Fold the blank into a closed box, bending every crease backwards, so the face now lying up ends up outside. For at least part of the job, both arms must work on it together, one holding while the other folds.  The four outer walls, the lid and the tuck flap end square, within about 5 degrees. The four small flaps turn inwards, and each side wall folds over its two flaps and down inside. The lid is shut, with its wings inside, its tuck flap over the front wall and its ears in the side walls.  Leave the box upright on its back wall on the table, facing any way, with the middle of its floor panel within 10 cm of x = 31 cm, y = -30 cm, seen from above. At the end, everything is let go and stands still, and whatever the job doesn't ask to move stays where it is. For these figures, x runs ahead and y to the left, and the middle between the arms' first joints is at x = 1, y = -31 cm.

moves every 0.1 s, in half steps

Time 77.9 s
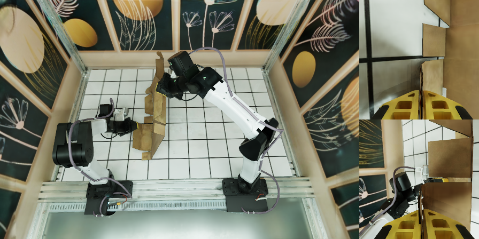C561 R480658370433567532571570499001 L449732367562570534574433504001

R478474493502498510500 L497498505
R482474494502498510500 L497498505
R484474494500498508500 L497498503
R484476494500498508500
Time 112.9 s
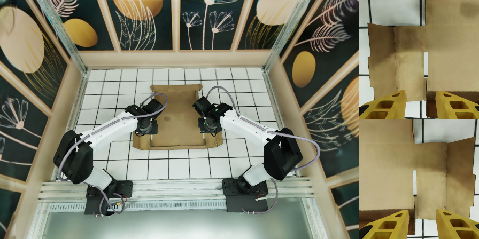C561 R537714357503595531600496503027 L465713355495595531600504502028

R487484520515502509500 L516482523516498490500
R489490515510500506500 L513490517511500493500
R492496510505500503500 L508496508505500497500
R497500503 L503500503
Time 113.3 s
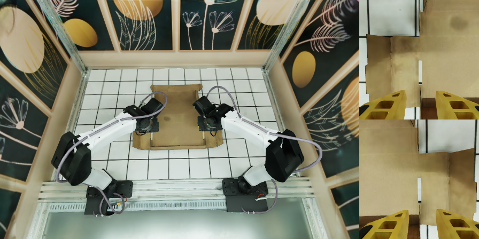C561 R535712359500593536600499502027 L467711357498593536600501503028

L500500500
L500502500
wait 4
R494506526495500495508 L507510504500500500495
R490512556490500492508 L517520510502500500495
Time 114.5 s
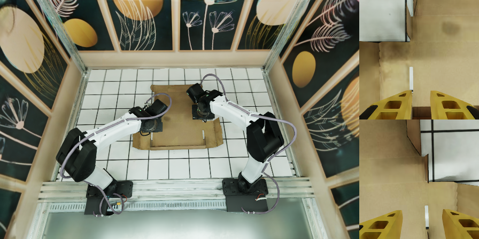C561 R530714376505594532600495500041 L472715360499592540600500502016

R491520579479494483506 L528540522507498502492
R495524576477494481506 L529540524507496502495
R498526573474496480500 L529542524507496502500
R502526572474496480506 L529542524506496500495
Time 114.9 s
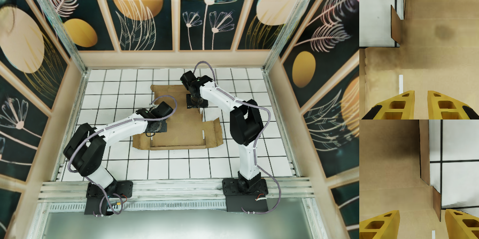C561 R525716392509596527599490501048 L476720363499590543600500502008

R507528568474496478505 L529540524506496500494
R512530563471496476500 L531538523506496500495
R523542533474496478500 L524542521
R536554503477496481500 L519544518
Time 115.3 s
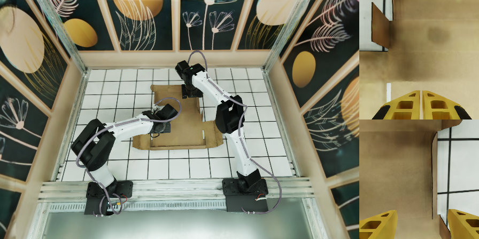C561 R522719405514596524599485501051 L480725365498589545600500503000

R545562476475496484500 L512546515
R540562486482496488500 L509550512
R536562495485496491500 L506556509
R530556503490498494500 L506554507
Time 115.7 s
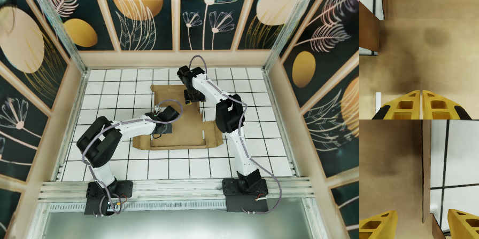C561 R526726402519597516598480503051 L481730367499589546600500504000

R521542509495498497500 L503542505
R519542510495498497500 L501532504
R518540508495496497500 L501526504
R518540506495496495500 L499526502
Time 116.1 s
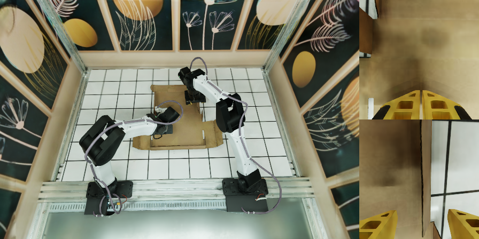C561 R527729403518597517598481503051 L482732368500589547600498504000

R520542505493496496500 L498528499
R518534506493498496500 L495526497
R521532503493498496495 L495528497497500505500
R525532500493498496495 L495530497497500505500
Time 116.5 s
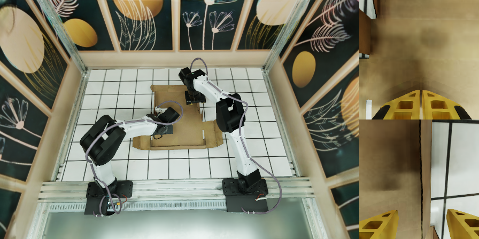C561 R527730404518597518598481503048 L482733368500588547600498504000

R526532497490498494490 L495534497497500505500
R525526500493498496490 L495534497497500505500
R521520501493498496490 L495530497497500505500
R520520499493496496490 L495526497497500505500
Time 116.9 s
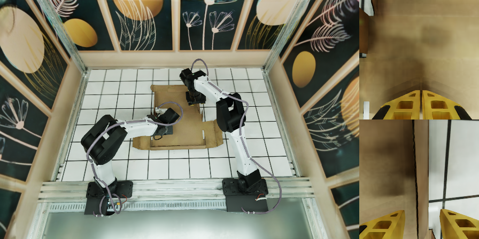C561 R528731404519597517598481503033 L482734368500588547600498504000

R518518499493496496490 L496524499497500505500
R518518499493496496490 L495524497498500507500
R518516499493498496490 L495520497497500505500
R516516498493498498490 L497510497
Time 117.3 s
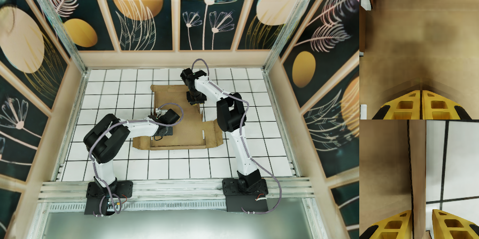C561 R530732404519597517598480504018 L481737367498589546600500504000

R510516498495498497490
R503516497495498497492
R499516496
R499512496
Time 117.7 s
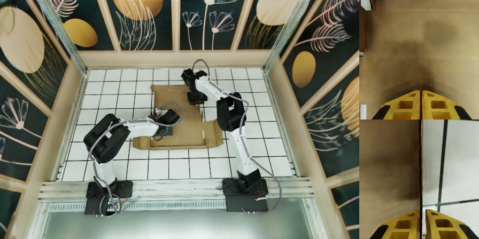C561 R531734404520597515598479505006 L481737367498589546600500504000

R497502497
R498494499
R498492499
R498492500502500501495
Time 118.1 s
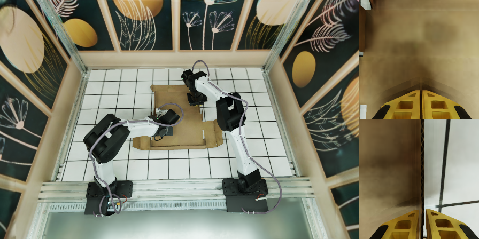C561 R531735404520597514598479505004 L481737367498589546600500504000

R498492500502502501495
R498492500
R500492500
R500492500
R500492500500500502505
R500492500
R500494500
R498494499
R498494499
R498494499
R498494500
R498494500
R498494500
R498494500
R498494500
R498494500
R498494499
R498494500 L500504500
R498494500 L498506500
R498494500 L500506500
R498496499 L500506500
R498496499 L500506500
R498496500 L500506500
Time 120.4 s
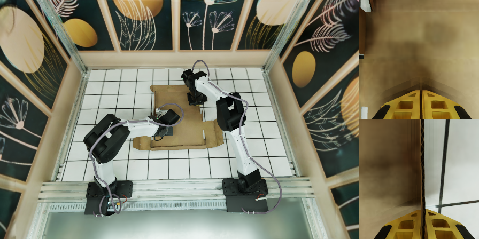C561 R531734404520597515598479505001 L481737367498589546600500504000

L500506500
L500506500
L500506500
L500506500
L500506500
L500506500
L500506500
L500506500
L500506500
R500494500502500500500 L500506500
R500490498 L500506500
R501480496508500500500 L500506500
R502474493510502499500 L500508498
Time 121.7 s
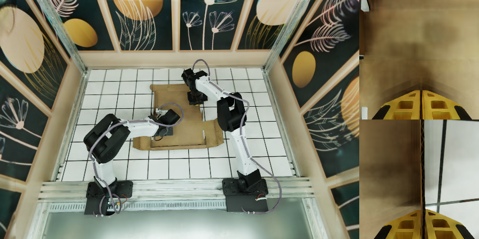C561 R531732404519597517598480504001 L482737368498588547600500504000

R503470489514502498500 L500508498
R503470487516502498500 L499508496
R502474483517502496500 L499508496
R499476482517502496500 L499508494
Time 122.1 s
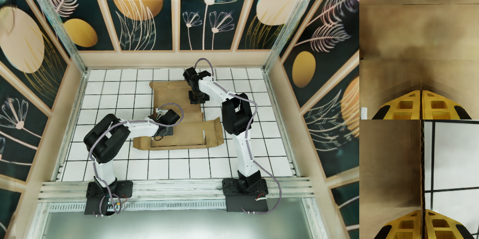C561 R531725401516596523598482503001 L482737368498588547600500504000

R499480482519502493500 L499508494
R501482481519502493500 L499508496
R501482479521502495500 L499508496
R501484479521502495500 L499508496
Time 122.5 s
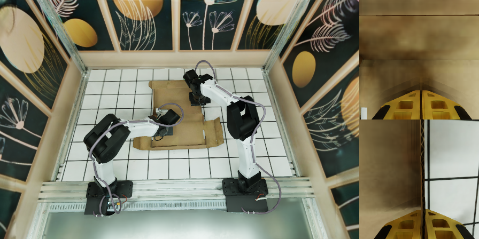C561 R531721397516594530598483502001 L482737368498588547600500504000

R501486479521504495500 L499508494
R500490484521504493500 L499506496
R499492490521504493500 L499508494
R500494494519504493500 L497508495
